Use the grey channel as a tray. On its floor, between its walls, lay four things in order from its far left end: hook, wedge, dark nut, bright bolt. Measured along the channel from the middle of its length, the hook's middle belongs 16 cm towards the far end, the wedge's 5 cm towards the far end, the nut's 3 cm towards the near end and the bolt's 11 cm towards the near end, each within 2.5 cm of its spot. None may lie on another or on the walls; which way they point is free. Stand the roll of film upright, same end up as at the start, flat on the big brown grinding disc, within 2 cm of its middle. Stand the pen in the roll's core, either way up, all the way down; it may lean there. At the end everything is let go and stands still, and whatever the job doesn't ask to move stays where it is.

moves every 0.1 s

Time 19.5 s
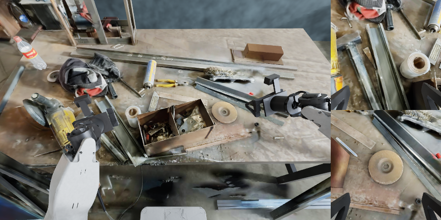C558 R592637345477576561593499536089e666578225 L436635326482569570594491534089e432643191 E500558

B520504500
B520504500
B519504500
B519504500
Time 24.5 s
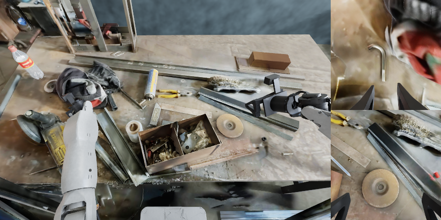C558 R592639348476576561593499537089e667579229 L384687361449579534567512573028e442645239 E500558

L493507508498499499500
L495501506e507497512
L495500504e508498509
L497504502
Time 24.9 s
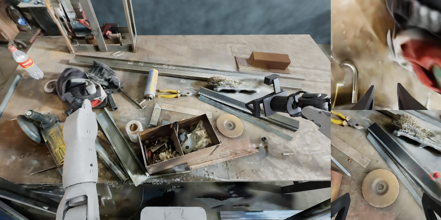C558 R592639348476576561593499537089e667579229 L381688363449580533566512574028e443644242 E500558

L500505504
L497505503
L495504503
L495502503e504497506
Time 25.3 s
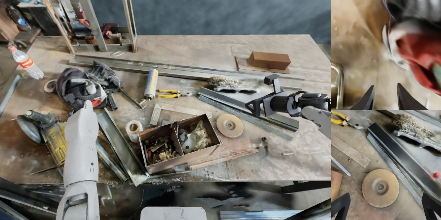C558 R592639348476576561593499537089e667579229 L382692364450580533567512573028e443644243 E500558

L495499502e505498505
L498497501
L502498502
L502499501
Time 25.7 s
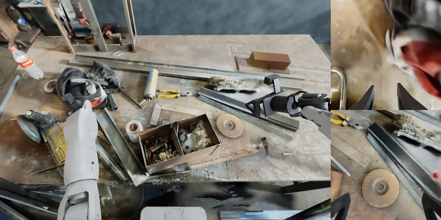C558 R592639348476576561593499537089e667579229 L380691364449580533566512574028e444644245 E500558

L501498501
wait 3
L499497501497500502500
L498496500495499504500
L495493501493499507500
